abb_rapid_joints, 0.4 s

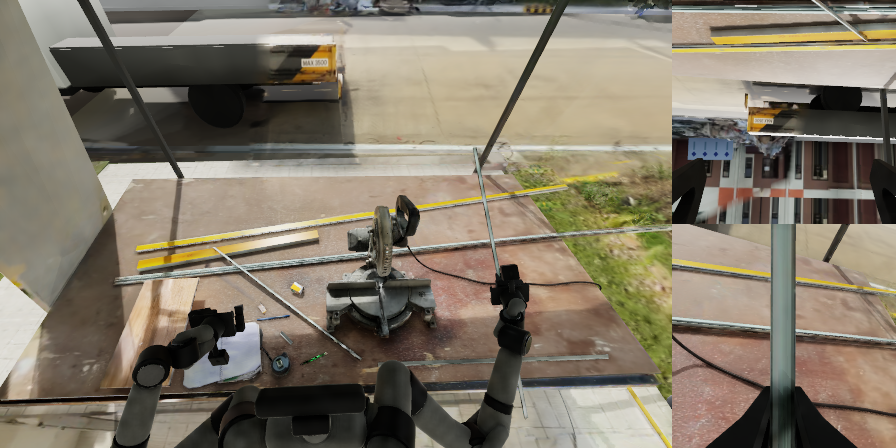R joints 29 50 79 -123 39 47 -38, 370 -586 371, 93 -19 -32, -9 -95 29, 12. L joints 51 70 126 -142 6 -66 -69, 283 260 418, 80 1 -60, -3 100 -3, 89. Camera -119 -39 1187, 68 -3 -73, -6 -100 -1
T_ROB_R: MoveAbsJ [28.9,50.3,78.6,-123.1,38.6,47.1,-38.3], vmax, fine, tool0;
T_ROB_R: g_MoveTo 11.6;
T_ROB_L: MoveAbsJ [50.6,69.8,126.3,-141.8,5.5,-66.2,-68.7], vmax, fine, tool0;
T_ROB_L: g_MoveTo 88.9;

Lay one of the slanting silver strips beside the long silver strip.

T_ROB_R: MoveAbsJ [25.5,47.3,73.1,-123.7,36.0,58.1,-22.3], vmax, fine, tool0;
T_ROB_R: g_MoveTo 0.0;
